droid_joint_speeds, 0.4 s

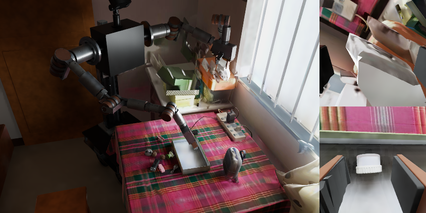R joints -36 97 74 -37 19 63 -35, 652 -6 46, 35 32 -88, 84 -52 14, 39. L joints -153 -54 124 -105 -75 131 24, 478 427 344, 0 2 -100, -100 -3 0, 72. Camera 1400 -949 1117, -61 55 -56, 67 74 0

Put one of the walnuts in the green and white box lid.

[0.01, -0.02, -0.03, -0.19, 0.01, 0.19, 0.08, 0.49, 0.00, 0.00, 0.00, 0.00, 0.00, 0.00, 0.00, 0.00]
